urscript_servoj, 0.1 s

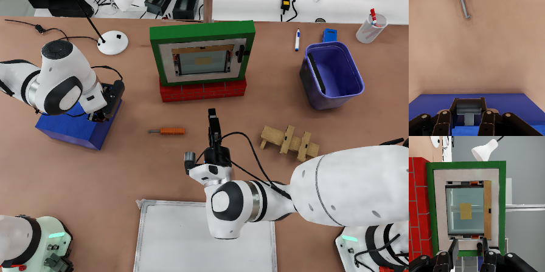R joints 72 24 7 -129 -106 96 63, 354 -21 233, 99 11 0, 0 0 100, 38. L joints -22 4 -1 -147 4 152 78, 419 355 97, 0 0 -100, -97 24 0, 33. Camera 0 2 927, 38 0 -93, 1 -100 1
servoj([1.2528, 0.4125, 0.1305, -2.2588, -1.8571, 1.6712, 1.1038]) # right
rq_move(147) # right
servoj([-0.3876, 0.0720, -0.0100, -2.5595, 0.0632, 2.6464, 1.3641]) # left
rq_move(160) # left

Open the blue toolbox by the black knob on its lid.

rq_move(145) # right
servoj([-0.3858, 0.0025, -0.0110, -2.5557, 0.0447, 2.5797, 1.3826]) # left
rq_move(255) # left
